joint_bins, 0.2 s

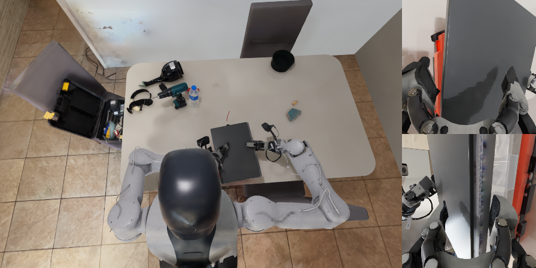R joints -4 4 -9 -99 47 -20 57, 346 -323 156, 26 80 -54, 11 -58 -81, 63. L joints 21 -87 2 -109 -92 48 76, 344 -157 147, 65 -38 -66, 18 -77 62, 97. Camera 55 -39 1241, 32 -1 -95, -5 -100 -1

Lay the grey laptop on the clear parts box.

126 126 125 135 128 120 129 127 123 123 136 136 128 117 123 196
